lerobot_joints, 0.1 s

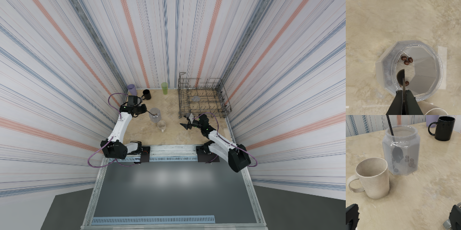R joints 26 53 18 15 -37 -12, 220 -87 178, 42 86 -28, 90 -44 -1, 80. L joints -6 69 64 -50 12 -22, 309 238 220, 54 -25 -80, 11 -93 36, 3. Camera -167 -2 954, 49 0 -87, -1 -100 -1
{"right_j1.pos": 26.3, "right_j2.pos": 52.8, "right_j3.pos": 18.3, "right_j4.pos": 14.6, "right_j5.pos": -36.5, "right_j6.pos": -11.5, "right_grip.pos": 88, "left_j1.pos": -5.9, "left_j2.pos": 69.3, "left_j3.pos": 64.2, "left_j4.pos": -49.8, "left_j5.pos": 12.2, "left_j6.pos": -21.8, "left_grip.pos": 3}

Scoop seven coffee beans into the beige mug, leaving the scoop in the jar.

{"right_j1.pos": 26.3, "right_j2.pos": 52.8, "right_j3.pos": 18.3, "right_j4.pos": 14.6, "right_j5.pos": -36.5, "right_j6.pos": -11.5, "right_grip.pos": 88, "left_j1.pos": -5.6, "left_j2.pos": 69.3, "left_j3.pos": 64.2, "left_j4.pos": -47.8, "left_j5.pos": 12.6, "left_j6.pos": -21.7, "left_grip.pos": 0}
